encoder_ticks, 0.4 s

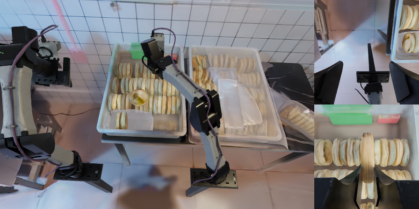R joints 37 126 119 -30 30 21, 514 -18 208, 86 1 -52, 1 -100 -1, 18. L joints 11 85 111 -88 6 10, 273 353 316, 47 -1 -88, -1 -100 0, 87. Camera -159 -44 922, 51 1 -86, 4 -100 2
2468,3478,3400,1707,2392,2292,18,2179,3019,3310,1047,2115,2162,87

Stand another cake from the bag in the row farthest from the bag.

2427,3622,3600,1639,2350,2254,16,2179,3019,3310,1047,2115,2162,87
